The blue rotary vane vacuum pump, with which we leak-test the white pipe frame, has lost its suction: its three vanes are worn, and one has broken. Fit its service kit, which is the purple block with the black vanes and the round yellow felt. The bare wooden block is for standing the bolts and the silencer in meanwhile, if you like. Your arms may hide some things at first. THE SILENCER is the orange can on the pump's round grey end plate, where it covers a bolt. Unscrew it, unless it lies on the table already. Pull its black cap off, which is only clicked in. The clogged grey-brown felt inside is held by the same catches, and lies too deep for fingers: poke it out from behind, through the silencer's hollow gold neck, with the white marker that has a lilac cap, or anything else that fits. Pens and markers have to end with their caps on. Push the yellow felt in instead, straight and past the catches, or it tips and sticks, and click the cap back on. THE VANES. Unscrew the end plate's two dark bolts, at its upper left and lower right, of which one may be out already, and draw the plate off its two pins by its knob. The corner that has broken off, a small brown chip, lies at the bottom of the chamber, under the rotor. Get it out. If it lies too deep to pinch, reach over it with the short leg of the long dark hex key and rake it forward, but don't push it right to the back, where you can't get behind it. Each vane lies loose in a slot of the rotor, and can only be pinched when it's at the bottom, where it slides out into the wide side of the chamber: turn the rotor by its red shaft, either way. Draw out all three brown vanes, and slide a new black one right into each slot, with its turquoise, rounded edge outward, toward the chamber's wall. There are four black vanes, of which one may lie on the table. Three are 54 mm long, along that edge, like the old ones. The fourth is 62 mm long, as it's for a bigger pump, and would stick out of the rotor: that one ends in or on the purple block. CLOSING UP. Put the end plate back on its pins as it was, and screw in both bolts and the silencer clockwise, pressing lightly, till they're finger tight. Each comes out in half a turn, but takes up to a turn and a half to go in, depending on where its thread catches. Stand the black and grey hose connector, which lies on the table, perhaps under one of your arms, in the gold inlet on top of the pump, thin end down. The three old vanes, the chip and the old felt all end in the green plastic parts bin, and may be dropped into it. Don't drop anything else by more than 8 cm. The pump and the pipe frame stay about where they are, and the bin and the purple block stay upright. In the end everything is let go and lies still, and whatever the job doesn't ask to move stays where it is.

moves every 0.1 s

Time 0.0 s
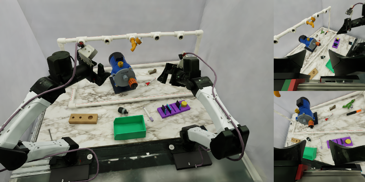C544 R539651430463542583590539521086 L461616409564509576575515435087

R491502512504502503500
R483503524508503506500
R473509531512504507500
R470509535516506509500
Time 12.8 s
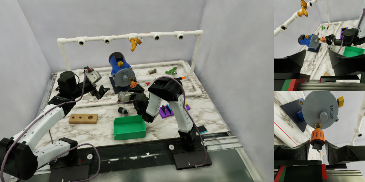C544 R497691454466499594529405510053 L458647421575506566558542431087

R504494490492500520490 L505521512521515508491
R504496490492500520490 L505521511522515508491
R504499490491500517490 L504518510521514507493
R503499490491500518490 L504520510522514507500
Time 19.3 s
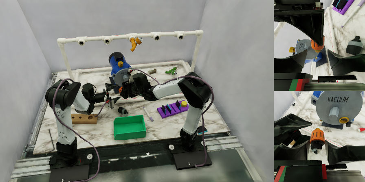C544 R481688443439541568578519559053 L472689444594505533510590457078

L516501506
L510503506
L507508507
L505511506497498500500
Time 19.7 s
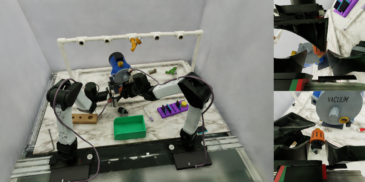C544 R481688443439541568578519559053 L476686445595503531510591460078

L507512507497498500500
L508513506496498500500
L508512507496498500500
L507511507497498500500
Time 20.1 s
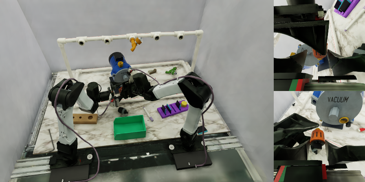C544 R481688443439541568578519559053 L479686446595503532510591461078

L504511506496499500500
L501513504496499500500
L499513503496499500500
L499513503496499500500
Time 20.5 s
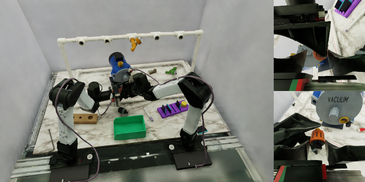C544 R481688444439541568578519559053 L480686446595503532510591461078

L499512503496499500500
L499512503496499500500
L499509503497499500500
L499504502
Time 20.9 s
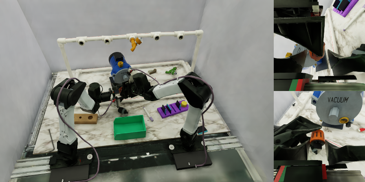C544 R481687444439541568578519559053 L480690447595505532510590457078

L499499502
L499497501
L499497501
hold
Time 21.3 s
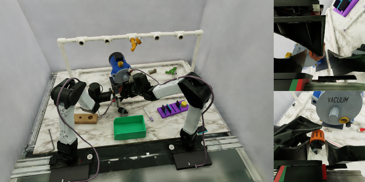C544 R481687444439541568578519559053 L480690447595505532510590457078

hold
L500499500500500500460
L500499500500500500460
L500500500500500500460
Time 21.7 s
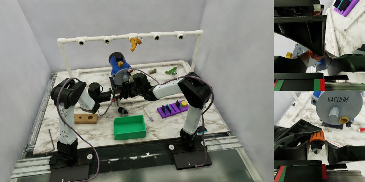C544 R481688444439541568578519559053 L480689447595504532510590458052

L500500500500500500460
L500500500500500500460
L500500499500500500460
hold
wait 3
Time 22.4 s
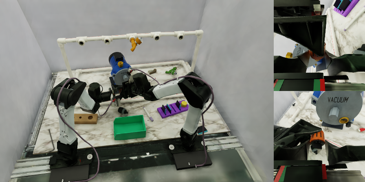C544 R481688444439541568578519559053 L480689447594504532510590458052

R500500500500500500522
R500500500500500500522
R500500500500500500521
R501502499
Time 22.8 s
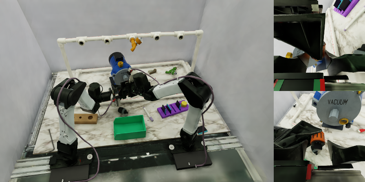C544 R481687444438539568578520559073 L480689447594504532510590458052

R501504499
R501504499
R501504499
R501504499
R501504499
R501504499
R501504499
R501503499
R501503499
R501503499
R501502499
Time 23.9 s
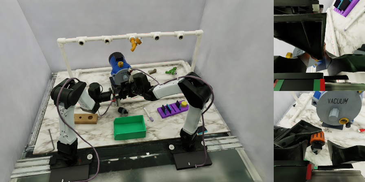C544 R481687444438540568578519559073 L480689447594504532510590458052

hold
hold
hold
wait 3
R508492491
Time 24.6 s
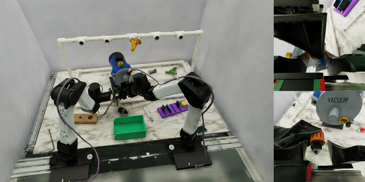C544 R481687443439541568578519559073 L480689447594505532510590457052

R516483482
R523475474
R524467472
R524471473
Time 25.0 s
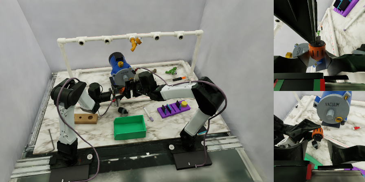C544 R487680438438538568578520560073 L480690447594505532510590457052

R516489480498501497500 L497499499
R509504487496501496500 L494499498
R503513494496501495500 L490498493497499502490
R501513497496501496500 L487496490496498504490
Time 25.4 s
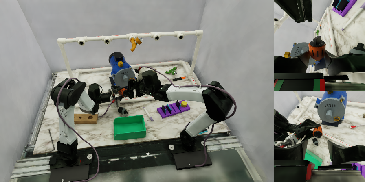C544 R491675433438538569578519560073 L479691445594506533510589455052

R499509498497501498500 L484493483491497508490
R498507499 L483493479487496511490
R498506499 L482502474481494515490
R498504500 L480513470476493517490
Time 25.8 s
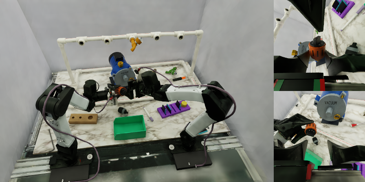C544 R491676433439541568579519559073 L474682440592515536506587451052

R499502501 L479525466472492519490
L478531463469491520490
L478531462469491521490
R499498501 L480526461470492520490
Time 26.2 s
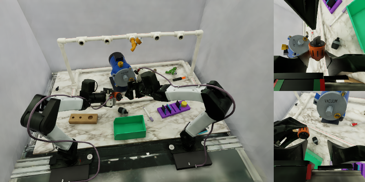C544 R491677433439541568579519558073 L467687430584538539498573432052

R499498501 L480519462473493520490
R499498501 L479515462474493519490
R499498501 L478514460474493519490
R499497501 L477514458474493519490
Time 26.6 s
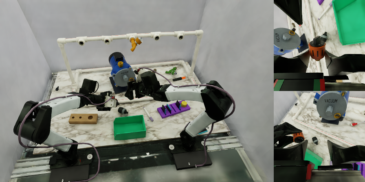C544 R491677433439542568579519558073 L462690422574558535493558419052

R499497501 L477514456474492519490
R499497501 L476514455474492518490
R499497501 L475514453474492518490
R499497501 L474513453475492518490
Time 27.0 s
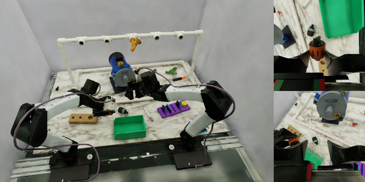C544 R491677433439542568579519558073 L455696409558578524491535407052

R499497501 L474513452475492518490
R499498501 L474512452475493518490
R499498501 L474515453476493517490
R499498501 L476517456477494516490
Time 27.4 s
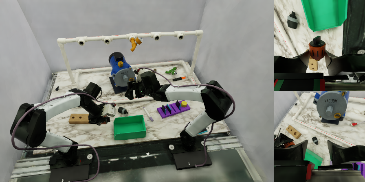C544 R491677433440542568579519558073 L448701398543590511493515401052

R499497501 L482514465482495512490
R499497500 L487521473486497509490
R499497500 L491526479489498506490
R500497500 L493530482490499505490
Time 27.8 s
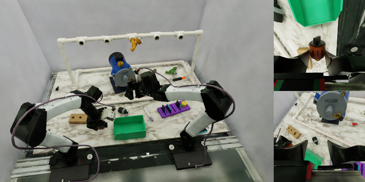C544 R491677433440542568579519558073 L444706392536593504496506400052

R500498500 L497522488493500503490
R500498500 L500517494495500501490
R500498500 L501515495496501500490
R500498500 L501516494495501501490
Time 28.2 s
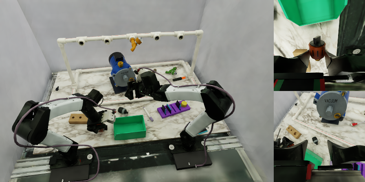C544 R491677433439542568579519558073 L444710392535594503496505400052

R500498500 L500516492495501501490
R500498500 L500514492495501501490
R500498500 L500513492495501501490
L500513492495501501490
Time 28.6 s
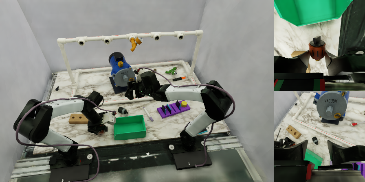C544 R491677433439542568579519558073 L444714392535594503496505400052

L500512492495501501490
R500498500 L499510491495501501490
L499507491495501501490
L499505491495501501490
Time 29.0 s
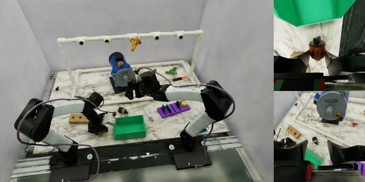C544 R491677433439541568579519558073 L444715392535594504496505400052

L499505490494501501490
L498505490494501501490
L499504490494501501490
L499503491495501501490
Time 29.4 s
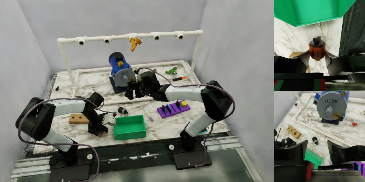C544 R491677433439541568579519558073 L444716392534594502496504400052

L500501492496500500490
L500500494
L501500495
L501499497
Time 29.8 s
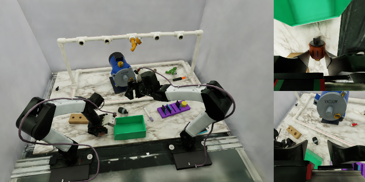C544 R491677433439541568579519559073 L444716391534594499496501400052

L501499499
hold
hold
hold
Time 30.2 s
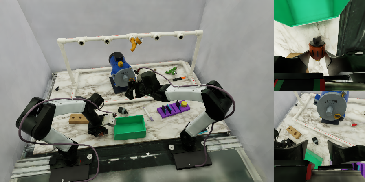C544 R491677433439541568579519559073 L444716390534594498496500400052

hold
R503503511497498504500 L501502501
R506507521493497508500 L501504501
R510509533488494512500 L501503501
R510514537483491515500 L500503501
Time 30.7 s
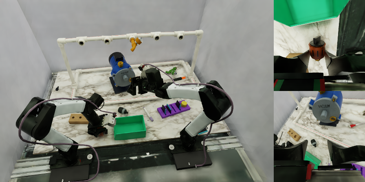C544 R495676439438539568578525557073 L444717390534594498496500400052

R505513534479486516500 L500503501501500500522
R500507530478483518500 L501503501501500500522
R498501526478481518500 L501503501501500500521
R498500523477480518500 L501502502
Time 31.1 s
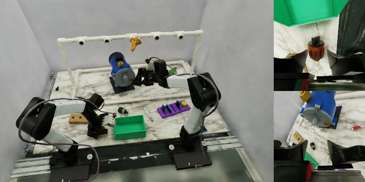C544 R500678455428539558569546555073 L444717389534594498496499400073

R501502519474479516460 L501501503
R503505516471479515460 L500501502
R505505513469479513460
R506505510468479513465
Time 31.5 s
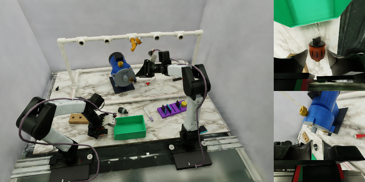C544 R502674470414534538551566555022 L444717390535594499496500400073

R506505506467480512470 L499485500
R507506503467481511487 L499470499
R506509495471484508500 L499467500
R497512491475487506500 L502455507504499500500
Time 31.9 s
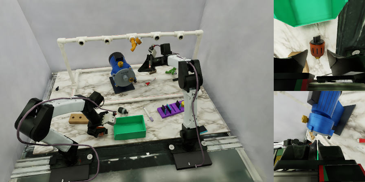C544 R503671478408532521538580547000 L445712390535594499496501400073

R489515488477489505500 L503452509507498501500
R485514491480490505500 L503454508507497502500
R479517493483493504500 L506461517513494504500
R472520491485494503500 L508470525518491506500
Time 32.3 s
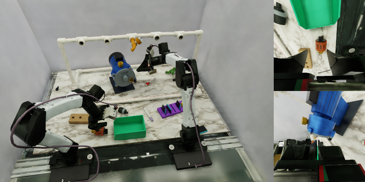C544 R500672479406531513534585541000 L448702393535594506497508400073

R475517492487495502500 L513476534523488507500
R480514499490496502500 L518475543528486506500
R488512505492498502500 L523473552532484505500
R493511506493499501500 L525472557533482504500
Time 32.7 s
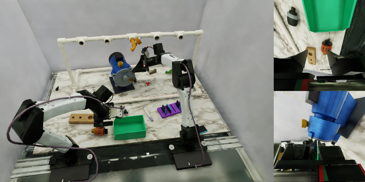C544 R494673479405530509531587539000 L453700399526593525502526403073

R496513503493499501500 L527472559534481503466
R498514502493499500500 L529471560534481502466
R498516499493498500500 L531469560535481501476
R499516498493498500500 L533467560536481500500
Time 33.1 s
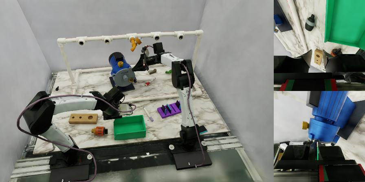C544 R493673481405529510531587540000 L462699410516586549509548413040

R499516496492498500500 L534467558536480499500
R499516495492498500500 L535467556536480499500
R499515495492499500500 L525468545530484497500
R499515495493499499500 L525468543530484497500
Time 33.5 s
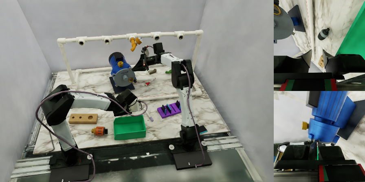C544 R493673481405528509530588538000 L471698421507572569516567428040

R499514495494499499500 L526467543530483498500
R499513495495499499500 L524469538526485497500
R498511495496499498500 L527472538527485498500
R497510494497499498500 L525472537528484498500
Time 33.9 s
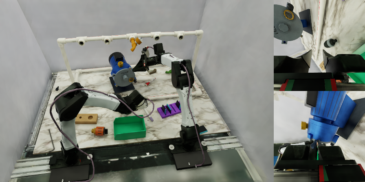C544 R494674481404528508529589536000 L479698430499559580520579442040

R497510494497499498500 L523471534526486498500
R497510495497499498500 L527473534527485498500
R497510495497499498500 L526473534528484498500
R497510495497499498500 L524471531526485498500
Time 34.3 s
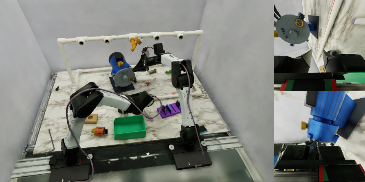C544 R494674481404528508529589536000 L488698438490544589523588459040

R497509495497499498500 L526474530526485499500
R497509495497499498500 L525475529527484500500
R497509495498499498500 L523473527525485499500
R497510495 L524478527525484500500
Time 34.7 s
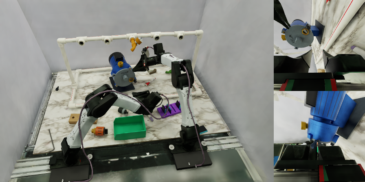C544 R494674481404528508529589536000 L497700447482528594524594477040

R497510495 L522478527525484501500
R498510495 L522477526524484499500
R497509495 L509477529520487499500
R497509495 L495474530516488499500
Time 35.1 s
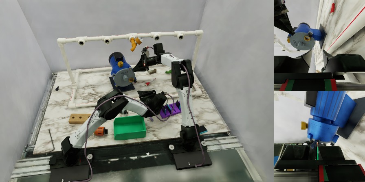C544 R494674481404528508529589536000 L506702454476512596522597493040

R497510495 L489470532514490497500
R497510494 L487470526511490496500
R497509495 L486474523509491496500
R497510495 L489478518507493497500
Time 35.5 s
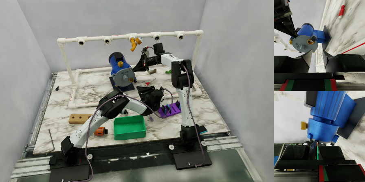C544 R494674481404528508529589536000 L504699461473505596522598501040

R497509495 L490482517506494497500
R497509495 L491485515505495498500
R498509495 L490486515505495497500
R497509495 L491485515505496497500
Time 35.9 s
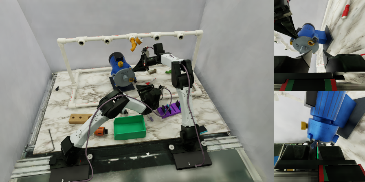C544 R494674481404528508529589536000 L502698464471503596521598504040

R497509495 L493485515505496497500
R497510495 L494485515505497497500
R497509495 L495485513504497496500
R498510495 L495486510504497496500
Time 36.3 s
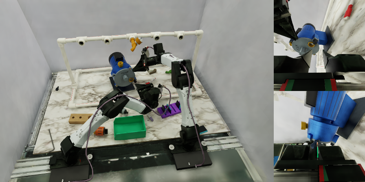C544 R494674481404528508529589536000 L501698467470501596521598505040

R497509495 L495486508504497496500
R497509495 L496486507504497496500
R497509495 L496487507504497497500
R498509495 L496487506503497497500
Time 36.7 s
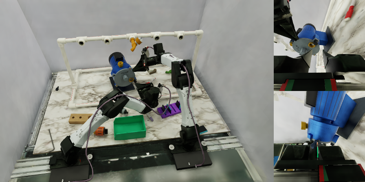C544 R494674481404528508529589536000 L501697467471501596521598506040

R497510495 L496489505503497497500
R497509495 L496492503502497498500
R497509495 L498495501
R498509495 L499498499
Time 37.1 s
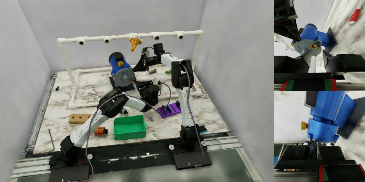C544 R494674481404528508529589536000 L501694469469499595524597509040

R497510495 L499501498
R497510495 L499503498
R497509495 L499503498
R497509495 L500503499
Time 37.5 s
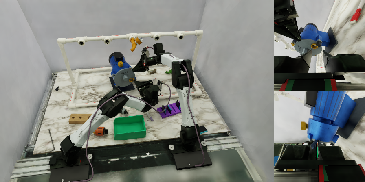C544 R494674481404528508529589536000 L500694469468499595524597509040

R497509495 L500502499
R497510495
R497510495
R497509495
R500504496499500499500
R503499498500500500500
R506499491499500497500
R508499485498500494500
R507501479498500492500
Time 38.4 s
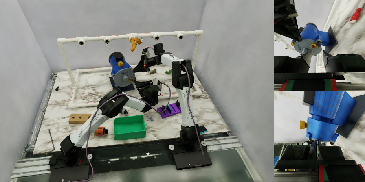C544 R495675481405530508530589534000 L500694469468499595524597509040

R503501475498501490500
R496499478501501492500
R490492483504500495500
R490483492508500499500
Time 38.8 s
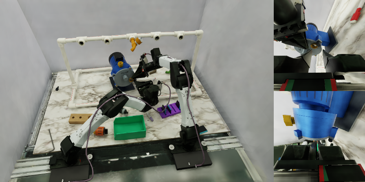C544 R492683474408539503538589526000 L500694469468499595524597509040

R495476501510502501500
R498474508510502502500
R499472511510503502500
R498471512510502502500
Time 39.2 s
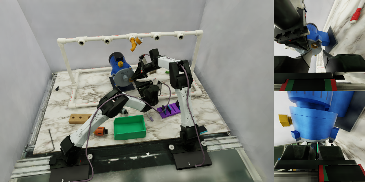C544 R491685473408540502539588526000 L500694469468499595524597509040

R496471515510502502500
R496473515510502502500
R497476514510502502500
R497479513511501503500
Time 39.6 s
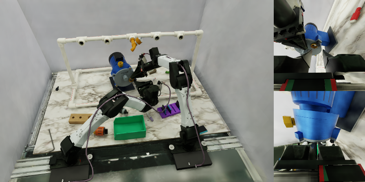C544 R491683474408540503539588525000 L500694469468499595524597509040

R497479513511501503500
R497479513511501503500
R497479514511501503500
R497479513511501503500
R497480513511501503500
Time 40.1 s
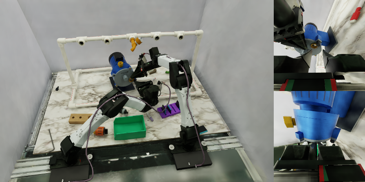C544 R491682474408540503540588525000 L500694469468499595524597509040

R497481513511501503500
R497481513511501503500
R497481513511501503500
R497481513511501503500 L499500503499500501500
R497481513512501503500 L497501505499499502500
R497482513512501503500 L496501508499498504500
R497482513512501503500 L495501510499498504500
